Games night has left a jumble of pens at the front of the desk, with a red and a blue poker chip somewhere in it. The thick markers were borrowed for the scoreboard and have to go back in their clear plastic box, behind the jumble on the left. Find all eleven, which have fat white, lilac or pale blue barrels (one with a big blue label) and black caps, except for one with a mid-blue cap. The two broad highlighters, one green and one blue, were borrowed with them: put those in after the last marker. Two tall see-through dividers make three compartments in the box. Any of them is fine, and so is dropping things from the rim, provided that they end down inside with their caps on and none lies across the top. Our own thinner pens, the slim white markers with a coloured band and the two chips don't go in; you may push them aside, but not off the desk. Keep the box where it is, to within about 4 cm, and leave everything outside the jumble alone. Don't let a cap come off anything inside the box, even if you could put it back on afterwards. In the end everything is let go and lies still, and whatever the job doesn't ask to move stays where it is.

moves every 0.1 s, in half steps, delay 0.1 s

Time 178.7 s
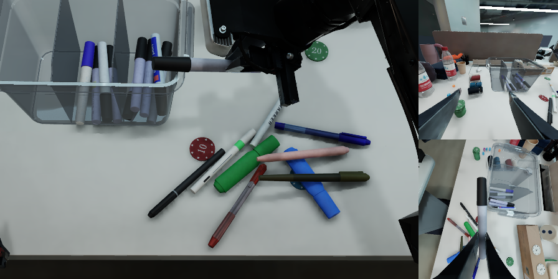C564 R510656352440580505492488599014 L428665317503502600600500497089

R474452514483540522490
R467462516481540521490
R459466518481538521490
R448476520479538520490
R443484524478538519490
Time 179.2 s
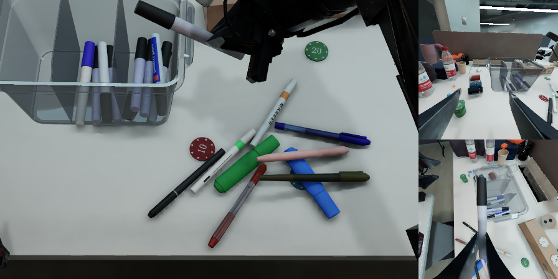C564 R504647355431571514523503597014 L428665317503502600600500497089

R438492530479540517490
R439502533478540514490
R437506535480542515490
R436504536482542519490
R435502538485542521490
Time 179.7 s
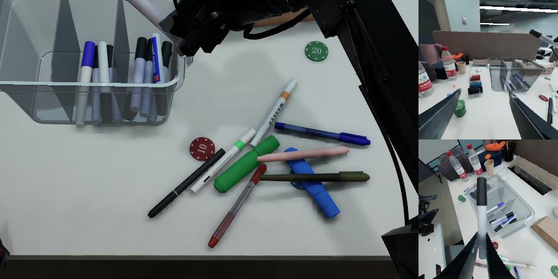C564 R490645358428566522547524585014 L428665317503502600600500497089

R435498538487542523490
R435500538489542524490
R434500537489542524490
R435504538486542524490
R437506539484542523490
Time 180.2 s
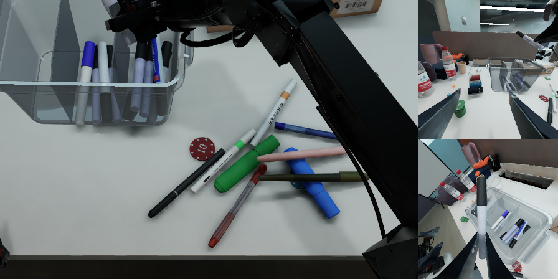C564 R475646364427558536564542564014 L428665317503502600600500497089

R444522537485540521490
R449538533485538519490
R464554528487530513490
R477560523488524507490
R489544519493516503490
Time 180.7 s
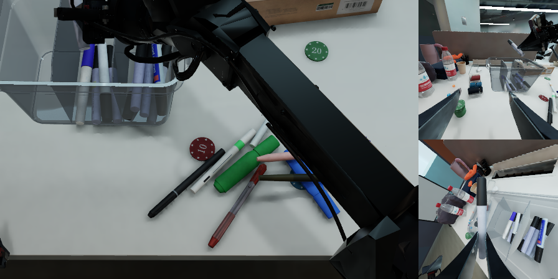C564 R464655368430556545572557539014 L428665317503502600600500497089

R492532516496514499490
R491528513494510498490
R492530512495510497490
R496530509495508497490
R496522509497508498490
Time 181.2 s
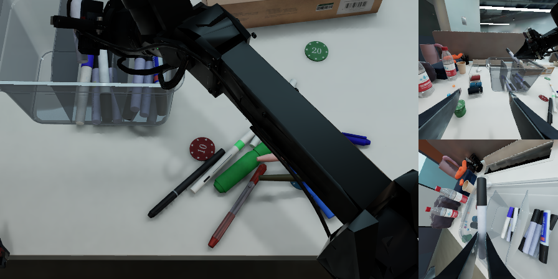C564 R463663369434561545575559530014 L428665317503502600600500497089

R496516509498506499490
R496510509
R496512509501506498490
R496514509501506498490
R496518509501506498490
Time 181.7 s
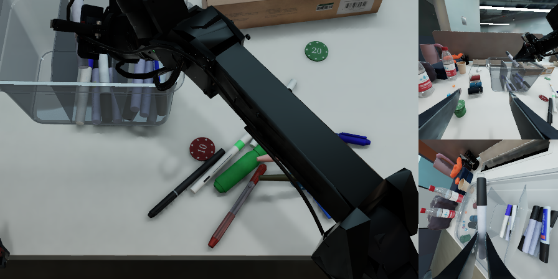C564 R463667369436563544576559527014 L428665317503502600600500497089

R496512509501506498518
R496508509503506499518
R497504508503504499513
R497502508
R498500511
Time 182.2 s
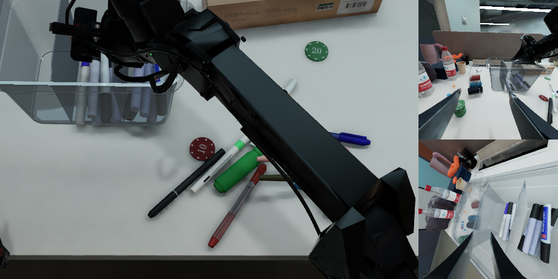C564 R463669369437564544577559525030 L428665317503502600600500497089

R499500509
R498502506
R498502503
R498502503
hold
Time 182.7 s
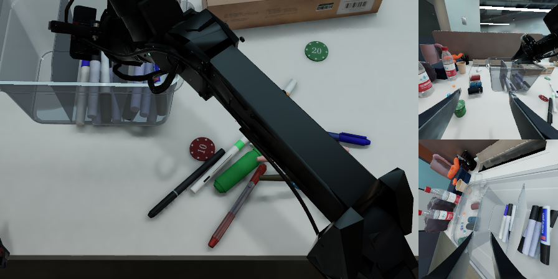C564 R462668370438563546578558525030 L428665317503502600600500497089

hold
hold
hold
R509486494500502500500
R518474488498504499500
R534454479497508498500
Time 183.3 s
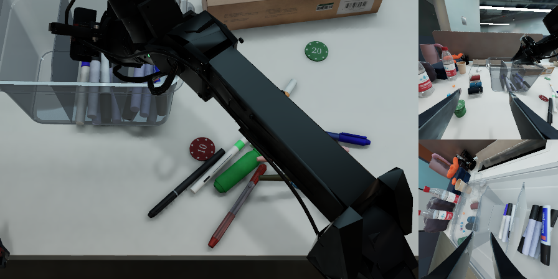C564 R463669370438564546578558524030 L428665317503502600600500497089

R544438472497510498500
R553444466496512495500
R556456463493514493500
R560472461491516492500
R563480458491516492500
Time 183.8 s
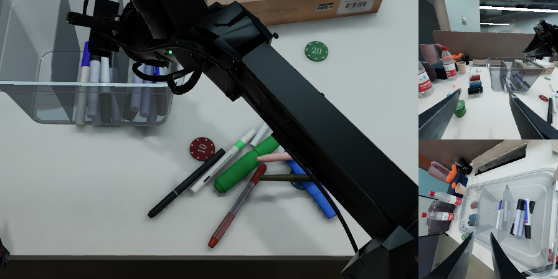C564 R473658363445567549581556515030 L428665317503502600600500497089

R564492456491518492500
R564498456491520492500
R561512460488524489500
R560522461486528488500
R558536462485532487500
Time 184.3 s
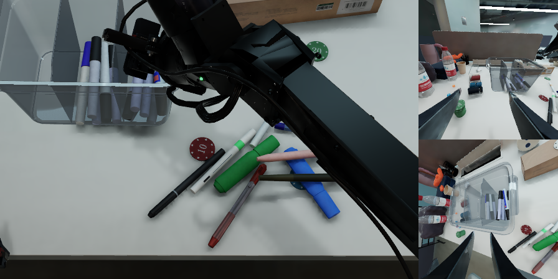C564 R487658354458574551586550498030 L428665317503502600600500497089

R556544463483534486500
R551548467484536484500
R550552469482538483500
R549556471482538483500
R549558471482538483500
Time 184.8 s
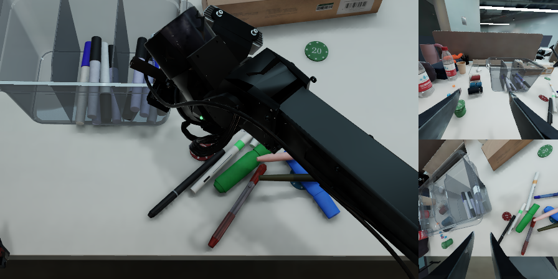C564 R498668347480584550587539470030 L428665317503502600600500497089

R549564471481538482500
R549566471481538482500
R548560472482536480500
R542550473485532483500
R536540476487526487500
